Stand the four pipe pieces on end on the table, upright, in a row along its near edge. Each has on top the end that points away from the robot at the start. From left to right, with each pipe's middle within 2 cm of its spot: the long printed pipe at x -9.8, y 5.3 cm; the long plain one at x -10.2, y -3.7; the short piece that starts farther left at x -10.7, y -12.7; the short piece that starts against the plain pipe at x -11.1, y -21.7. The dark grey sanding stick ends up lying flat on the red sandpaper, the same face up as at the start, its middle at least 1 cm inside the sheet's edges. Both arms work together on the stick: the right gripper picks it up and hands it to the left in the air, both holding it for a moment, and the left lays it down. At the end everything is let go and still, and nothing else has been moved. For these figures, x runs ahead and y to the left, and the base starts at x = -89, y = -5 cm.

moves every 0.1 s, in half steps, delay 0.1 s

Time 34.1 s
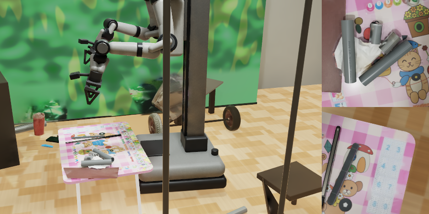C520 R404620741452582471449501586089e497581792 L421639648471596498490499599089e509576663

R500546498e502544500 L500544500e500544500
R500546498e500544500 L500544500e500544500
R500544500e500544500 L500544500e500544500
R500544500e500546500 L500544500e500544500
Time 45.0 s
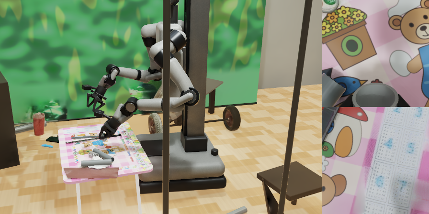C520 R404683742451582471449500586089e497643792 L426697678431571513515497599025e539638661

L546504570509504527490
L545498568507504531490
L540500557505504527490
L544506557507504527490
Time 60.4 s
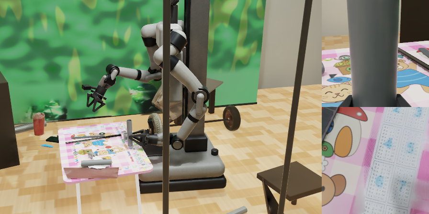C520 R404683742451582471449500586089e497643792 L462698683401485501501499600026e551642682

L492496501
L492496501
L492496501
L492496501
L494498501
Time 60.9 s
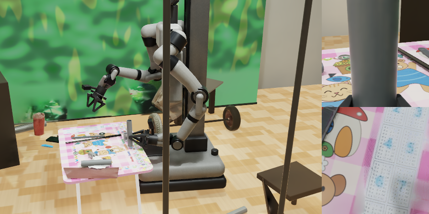C520 R404683742451582471449500586089e497643792 L461698683401484501501499600026e550642682

hold
hold
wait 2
L500506502
L500510500
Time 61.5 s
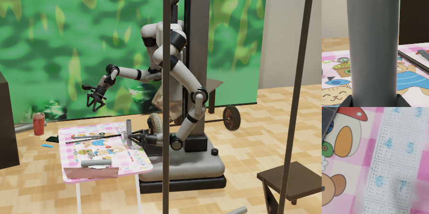C520 R404683742451582471449500586089e497643792 L461698683401484502502499600026e550642682

L498514500
L500514500
L498514500
L500516500
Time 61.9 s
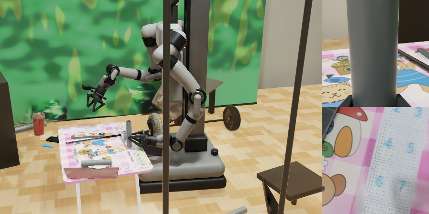C520 R404683742451582471449500586089e497643792 L461700683401483502502500600026e547643682

L498514500
L498514500
L498514500
L500518498
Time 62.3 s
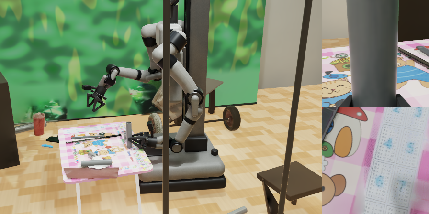C520 R404683742451582471449500586089e497643792 L461701684402482502503500600026e544645683

L500500500500500500490
hold
hold
L502516498
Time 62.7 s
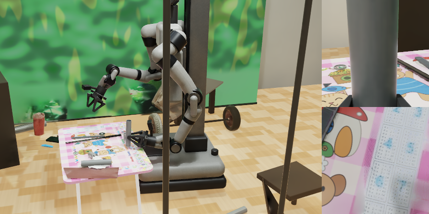C520 R404683742451582471449500586089e497643792 L460699684403478503503500600026e543645683

L502518498501500494540
L500512498500500498540e490502501
L500508498500500500538
L496498496500498502517
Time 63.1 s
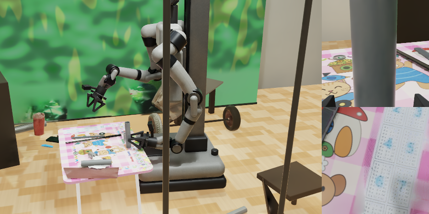C520 R404683742451582471449500586089e497643792 L461701684402482503503500600058e543645683

L496498498
hold
hold
hold
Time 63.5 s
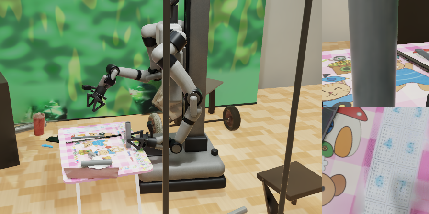C520 R404683742451582471449500586089e497643792 L460701684402481503503499600067e544645683

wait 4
L502462500498502496500
L500422500497504492500
L508410503496506485500
L517418508494506481500
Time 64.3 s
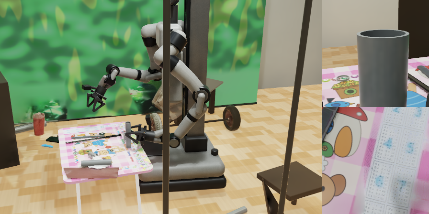C520 R404683742451582471449500586089e497643792 L458689683402481503503501600067e554639678

L504430500494506479500
L491432493492510479500
L466454478491514475500
L453464468489512471500
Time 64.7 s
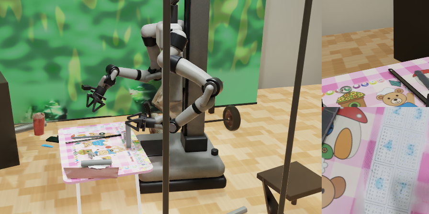C520 R403684742451582471449500586089e497642792 L458675681401494508508503600067e562625659

R500496500e504476498 L457476467489508475500e466434432
L457478471489510473500e464430448
L450484466489512469500
L461486473491510475500
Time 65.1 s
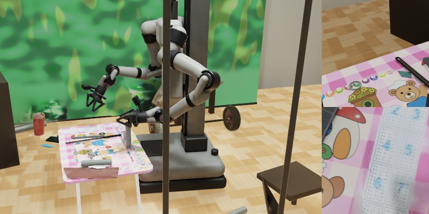C520 R403683742451583472450500586089e498638792 L447670672402516513515508599067e553611644

L462492484489512475500
R498504498 L468520480488512462500
R498504500 L466530478484516460496
R500504500 L469538488484518462500
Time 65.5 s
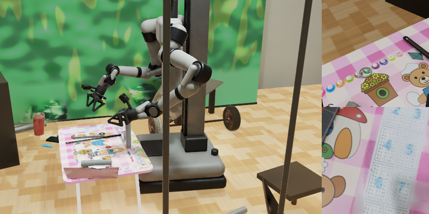C520 R403683742451582471449500586089e498637792 L439669667407532519523511597066e543601634

L479550492484516460494
L478550485486512460500e478502497
L468540478486510464495
L462534478486512466500
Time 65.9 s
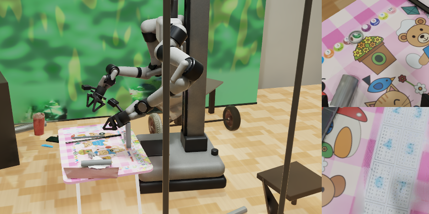C520 R403683742451582471449500586089e498636792 L435680665422557524536511592059e534598630

L464536480486514466500
L468538480484512466500
L466536478484512466495
L464534480486512466495
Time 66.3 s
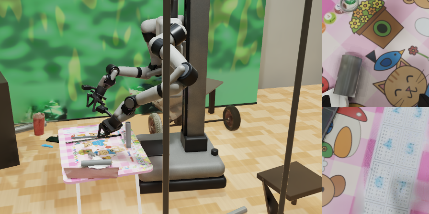C520 R403683742451582471449500586089e498636792 L430689662441577525548508587056e528604633

L466530480485510470494
L469524486489508475500
L477520489490508479500
L487510490493504487500
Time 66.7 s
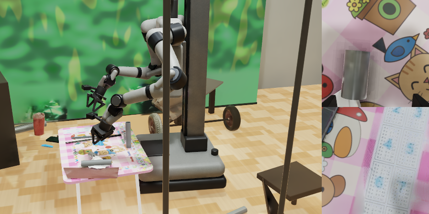C520 R403683742451582471449500586089e498636792 L424696659460589522556504583049e517608636

L493508491493502489500
L499514492494504485500
L499516492494504485500
L493510491493502487500
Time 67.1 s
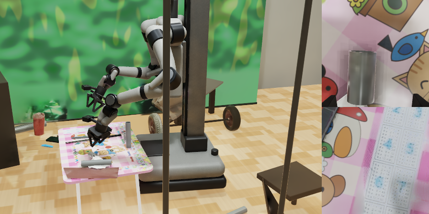C520 R403683742451582471449500586089e498636792 L422699658468592521559502581049e510609638

L495510491493502487500
L499512494493502487500
L499510492495502489500
L503504494497502494500
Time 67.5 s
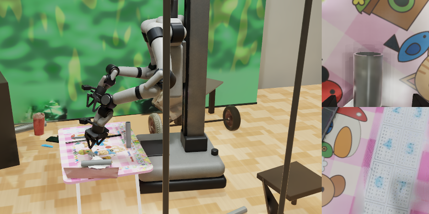C520 R403683742451582471449500586089e498636792 L420701657474595520561500579049e506610640

L505502494
L506502497
L506502497
L506500499
L506500499
L506500497
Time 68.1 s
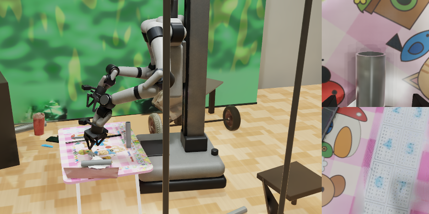C520 R403683742451582471449500586089e498636792 L420701657476595519561500579049e505610640

L502500496
hold
hold
hold
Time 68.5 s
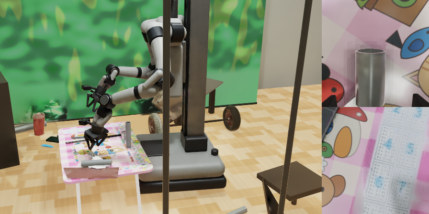C520 R403683742451582471449500586089e498636792 L420701656476595519561500579049e504610641

L496508504491500489500
L491518505482502478500
L478518514481504476500
L468512512480504478500
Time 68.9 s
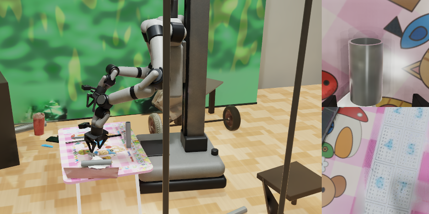C520 R403683741451582471449500586089e498636792 L422706656488599510562499579049e498610644

L473514509486502484500
L481514510495500493500
L491516507496500496500
L500516502
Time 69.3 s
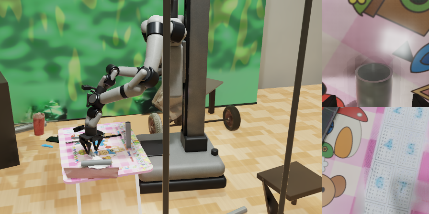C520 R403683741451582471449500586089e498636792 L418709657498600501563500578049e487611652

L497514506
L495512505
L496512504
L493514505
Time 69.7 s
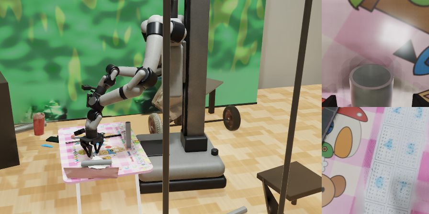C520 R403683741451582471449500586089e498636792 L419713657501600499562500578049e486612654

L489508507504502504500
L489502505504502504460
L491500505504502502460
L493500505504502502466
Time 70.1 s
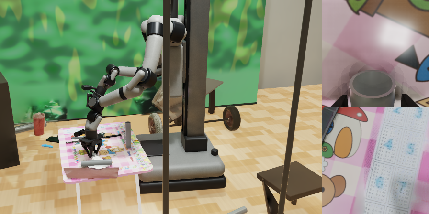C520 R403683741451582471449500586089e498636792 L419714657501600499562500578029e485612655

L493500505504502502477
L493500505504502502477
L496500504502502502477
hold
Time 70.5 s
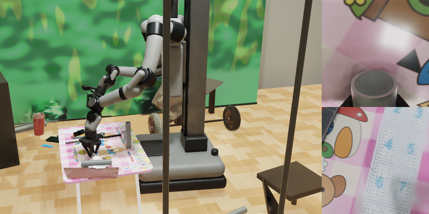C520 R403683741451582471449500586089e498636792 L418713657500600500562500578024e485612655

hold
hold
hold
L491494509
L482486518502500502490
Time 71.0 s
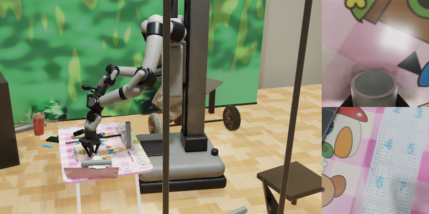C520 R403683741451582471449500586089e498636792 L418713657500600500563500578024e485612655

L477458522509496513490
L480432516513492524490
L492424513513488530490
L513434514511486527490
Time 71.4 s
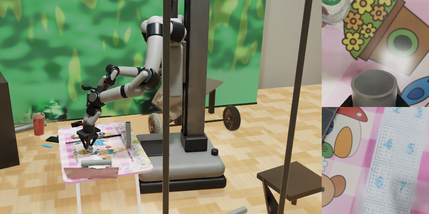C520 R403683742451582471449500586089e498636792 L411704664485598509562502579024e490613651

L531466548514490522490
L533484562512490517490
L527488562512492516490
L519482563512492518490
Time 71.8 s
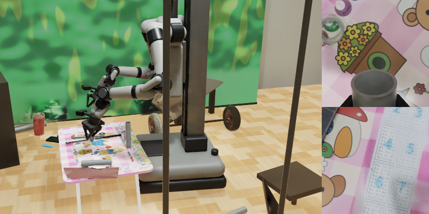C520 R403683742451582471449500586089e498636792 L413695675465592517555505583024e505618648

L515480562510492519490
L512480572514494522490
L513478578516494522490
L512476574513494524490
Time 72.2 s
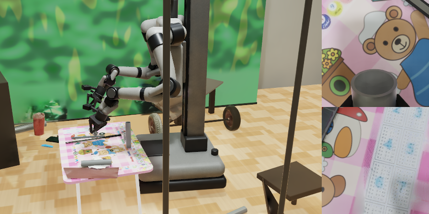C520 R403683742451582471449500586089e498636792 L416692685452586520550508586024e513624651

L512478572514494522490
L520484569514494522490
L528486572513494526490
L532490568514494522490
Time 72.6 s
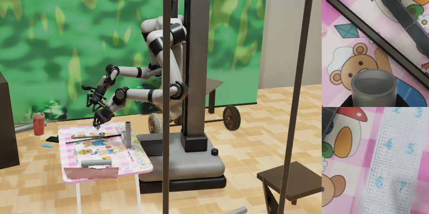C520 R403683742451582471449500586089e498636792 L418689698437574525545508589024e523629657

L539496563514494520490e564518542
L540494557511494523490e567516546
L546498558514494522490
L552504554512494519490
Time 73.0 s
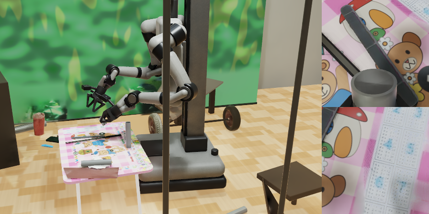C520 R403683742451582471449500586089e498636792 L425688710425560528540507591024e535632664

L555504551512492521490
L561514549512492519490e564502552
L544512535509496511490e549502546
L540514533509496511490
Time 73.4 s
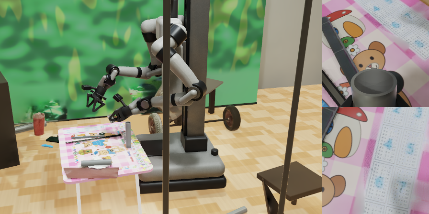C520 R403683742451582471449500586089e498636792 L435689720416546529535505594024e546633672

L539512531510494521490
L546518536510494519490
L543536529510494517490
L522532521512494519490e500512554
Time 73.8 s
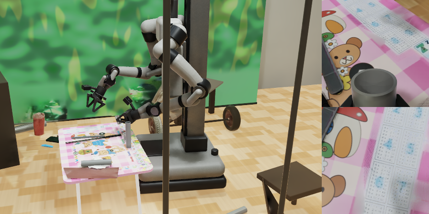C520 R403683742451582471449500586089e498636792 L444693727410533529532503595024e551633679

L511530513508494515490e492514551
L500522504507494513490
L498520504505496511490
L493518495503498508490
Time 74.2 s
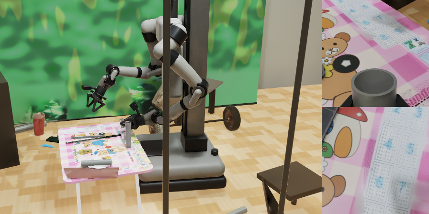C520 R403683742451582471449500586089e498636792 L448700730406522527528500596024e550636688

L487510494503498508490
L488508497501498508490e485506526
L490508497501498506490e489506529
L492508499503498506490
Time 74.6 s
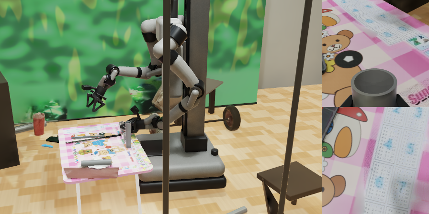C520 R403683742451582471449500586089e498636792 L447703728405517526526500597024e546638692

L500512504
L496508500
L487494494
L488492497
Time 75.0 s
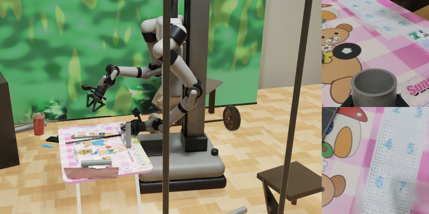C520 R403683742451582471449500586089e498636792 L448706729404515525525499597024e544639695

L494494499e499498508
L494494499e499498508
L496494498
L498494502
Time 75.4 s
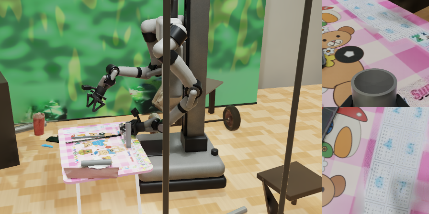C520 R403683742451582471449500586089e498636792 L447706729404515525526499597024e544639695

L498496500
hold
hold
L500502500
L500506500
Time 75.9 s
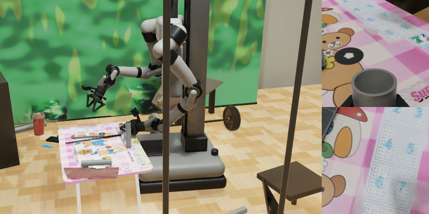C520 R403683742451582471449500586089e498636792 L446706729404514526526499597024e544639695

L498508500
L500512500
L496508496
L494508495
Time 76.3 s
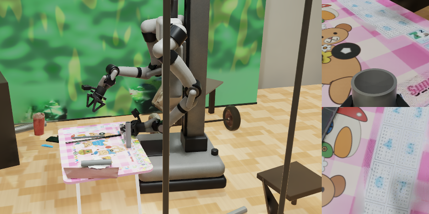C520 R403683742451582471449500586089e498636792 L447707729404515526526499597024e543639696

L496508498e490502517
L496508498e490502517
L498508498
L504514504
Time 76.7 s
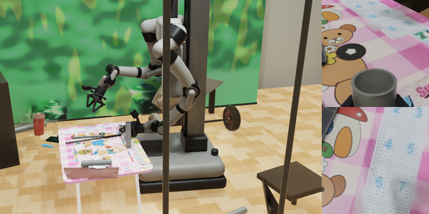C520 R403683742451582471449500586089e498636792 L446708728404513525525500597024e541640698

L500500500500500500490
L500500500
hold
L502504498
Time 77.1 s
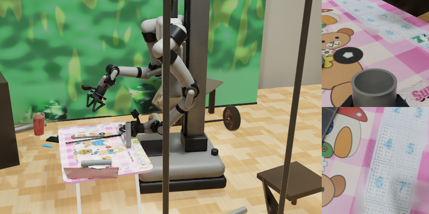C520 R403683742451582471449500586089e498636792 L446708729404512525526499597024e541640698

L502504498500500498531
L502506498500500498531
L502506500500500498527
L500504500500500500507
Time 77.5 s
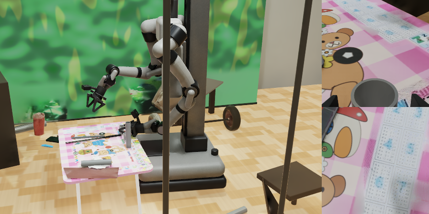C520 R403683742451582471449500586089e498636792 L446708729404512526526499597050e541640698

hold
hold
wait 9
L496462496499496494500
L495426493500494486500
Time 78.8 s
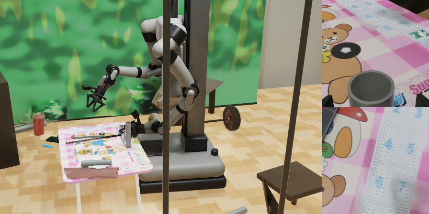C520 R403683742451582471449500586089e498636792 L446707729404513525526500597053e542639698

L489418477501492476500
L491446455498490468500
L477454435496490463500e531480443
L464450429498488464500e507488442
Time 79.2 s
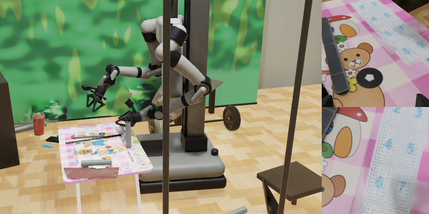C520 R403683742451582471449500586089e498636792 L442693722406529519519496598053e556634693

L463454433495490469500
L467460438497490473500
L476476445497492477500
L474476443496492479500
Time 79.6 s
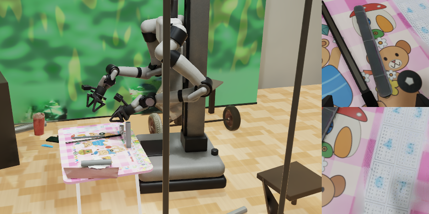C520 R403683742451582471449500586089e498636792 L435684709415550513511494599053e555634686

L475480435497490477500
L475480439498492482500
L475484439500492484500
L480494433498492482500
